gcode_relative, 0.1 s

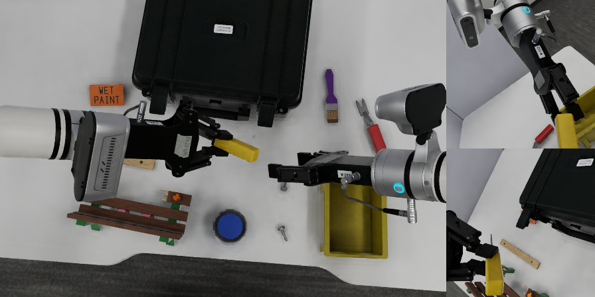R 324 -77 212, 13 72 -68, 45 -65 -61, 61. L 335 27 255, 16 -86 -49, -84 14 -53, 18. Camera 156 3 975, 23 2 -97, 10 -99 0

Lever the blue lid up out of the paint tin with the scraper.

T1 G91 G1 X-6.6 Y1.8 Z16.4 A2.8 B0.3 C-0.3 S61.4
T2 G91 G1 X0.0 Y0.0 Z0.0 A0.0 B0.0 C0.0 S0.0
